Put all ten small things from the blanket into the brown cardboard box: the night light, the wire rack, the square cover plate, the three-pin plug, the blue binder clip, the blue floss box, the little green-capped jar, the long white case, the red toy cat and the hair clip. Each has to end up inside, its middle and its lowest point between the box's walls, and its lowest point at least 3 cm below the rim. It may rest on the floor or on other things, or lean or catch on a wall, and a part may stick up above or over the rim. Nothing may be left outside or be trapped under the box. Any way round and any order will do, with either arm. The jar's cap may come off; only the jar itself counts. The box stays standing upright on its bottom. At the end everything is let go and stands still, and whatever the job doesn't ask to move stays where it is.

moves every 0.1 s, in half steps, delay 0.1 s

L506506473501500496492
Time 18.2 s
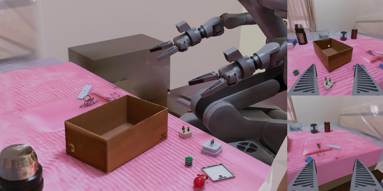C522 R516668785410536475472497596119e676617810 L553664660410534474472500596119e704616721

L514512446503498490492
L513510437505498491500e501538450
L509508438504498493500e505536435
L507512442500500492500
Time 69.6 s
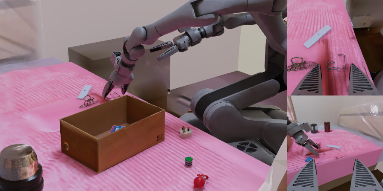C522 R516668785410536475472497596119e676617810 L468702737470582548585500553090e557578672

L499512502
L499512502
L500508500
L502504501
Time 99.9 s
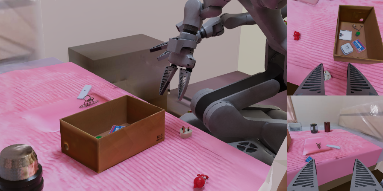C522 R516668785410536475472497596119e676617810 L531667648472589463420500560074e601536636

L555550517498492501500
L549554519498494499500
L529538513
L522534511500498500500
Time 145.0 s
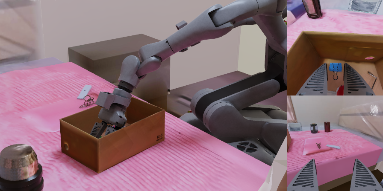C522 R516668785410536475472497596119e676617810 L461700597460576449422500562052e564585653

hold
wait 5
R480502496501494496460 L500470500
R461506492502488494460 L502440499
R450500493504488495464 L500424494
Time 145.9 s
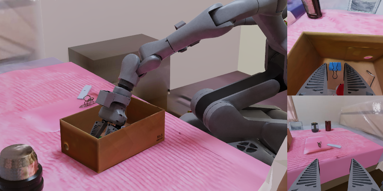C522 R514669784412539473470497595087e673622811 L461697598460577450422500563053e565582652

R448498492504486495488 L503422490
R446498492504484495495 L507422492
R446498492506484495500 L509424492
R445500494506484494500 L511426491500502500500
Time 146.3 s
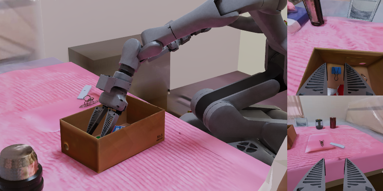C522 R505670783417544465460497591062e658640817 L462683597460576449422500562053e569571647

R445500494507482492500 L516426488502504499500
R447498494506482494500 L517428486502506499500
R437498493509478492500 L527432481503508497500
R428502495512474489500 L539438476503510497500
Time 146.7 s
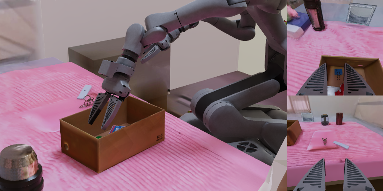C522 R496673780427551456447497585062e635652826 L465670595459578452424500565053e575562642

R447494503509484497500e391502561 L524460482502506499500
R444492504509482497500e397482563 L531474482502506499500
R436504497513474491500 L549480477505510497500
R421502499517470491500 L561484466505512497500
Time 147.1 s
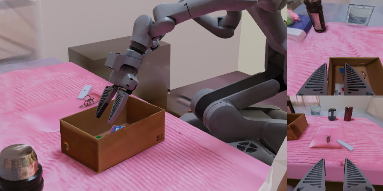C522 R485674779438559448434496575062e609652838 L472663591458579456428501570053e584556636

R427506484516466488500 L561492464505512497500
R424502487517468491500 L562498469506512495500
R421498492518468495500 L562498469506512495500
R419496492518468495500e377408521 L562500469506512495500
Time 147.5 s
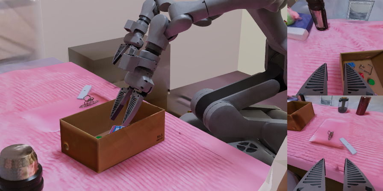C522 R472678776457570443418496557062e581640848 L485662585457582462435501576053e596553629

R413494496518470497500e379414499 L564502469506512495500
R406480500516472501500 L563504471506512495500e558512474
R401474495515474505500 L563504471506512495500e558514476
R402470487513474506500 L567512472506512495500
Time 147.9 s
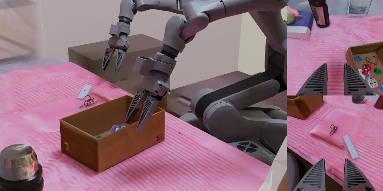C522 R460684774475580445407496536062e558627846 L497663578457585469442501582053e607554624

R411480477511474504500 L566512470504510495500
R441478480505486504500 L537504482503504497500
R453482477503488503500e452468460 L530506484502504499500
R460512486509486499500e450466453 L535510481502506499500
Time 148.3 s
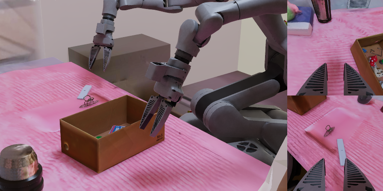C522 R447683772482584449403493522062e543622834 L507665573458586473448501585053e614556621

R449492482506486502500 L539512483503504497500
R467488486503492503500 L522506490
R482502484501494502500 L515510492
R486516490504494501500 L513514491500502500500
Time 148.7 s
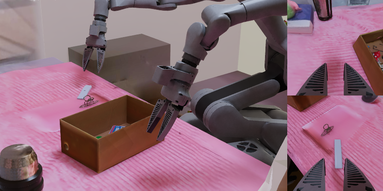C522 R440684770486586450401492515062e535617826 L513667571458587475450500586053e618557620

R488516490504494499500e481482480 L512516493
R490512491e484478485 L509514497
R481494494 L507510496e494492505
R488502492 L506510495502502501500e490490505
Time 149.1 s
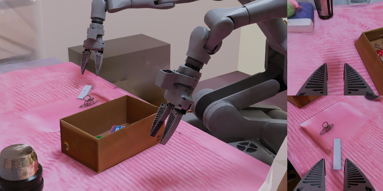C522 R438687768487587452401492513062e533615822 L516671569459588475451501587053e619558620

R494510492502496501500 L489488496
R494510494 L497498495
R495510496 L504506495
R499508498e492484493 L503504497
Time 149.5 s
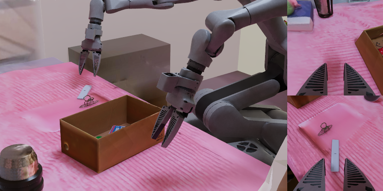C522 R435687767487587452401492512062e531614819 L516672569458588477451500587053e618557620

R502506499e494484500
R493492504 Le493494504
Le493494504
R502504501 L489488503
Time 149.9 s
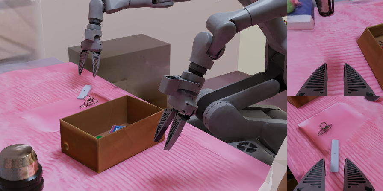C522 R435688767487587452401492511062e531613819 L518673568459588476451501587053e618557620

R502504499 L495496503
L504504501
L504504501
hold
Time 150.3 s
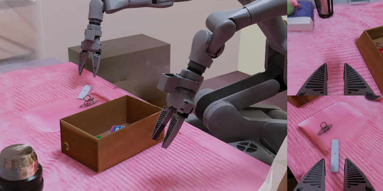C522 R435688767487587452401492511062e531613818 L517672568458587476451500587053e618556621

hold
hold
R497524491
R493544483501504498500
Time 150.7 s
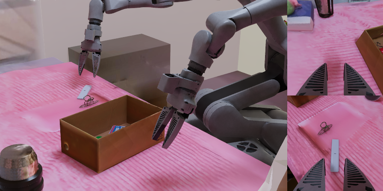C522 R435689767487587452401492511062e530613818 L517672568458587476451500587053e618556621

R496548480
R498542485500502500500
R499536489502502501500
R500530494
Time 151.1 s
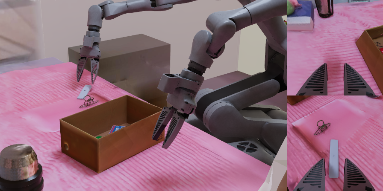C522 R433696763486587452401492513062e530615812 L517672568458587476451500587053e618556621

R501520498
R501518498
R499516498
R499516498e497498495
